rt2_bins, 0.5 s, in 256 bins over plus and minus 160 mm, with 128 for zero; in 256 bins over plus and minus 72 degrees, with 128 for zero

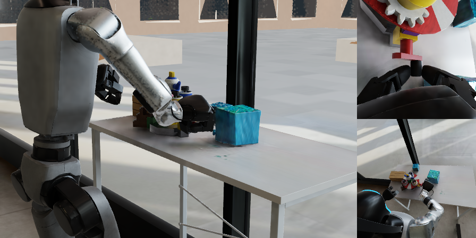R 361 -92 36, 54 38 -75, 84 -21 50, 16, tips -24 68 123, -23 90 116, -53 38 50. L 259 144 90, 64 -20 -74, 12 -93 36, 0, tips 18 81 117, 19 85 120, 50 39 48. Camera -589 -1060 372, 65 72 -22, 74 -67 1

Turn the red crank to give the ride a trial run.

0 115 131 148 128 128 128 255 128 128 128 128 128 128 128 128 128 128 128 128 128 128 128 255 128 128 128 128 128 128 128 128 128
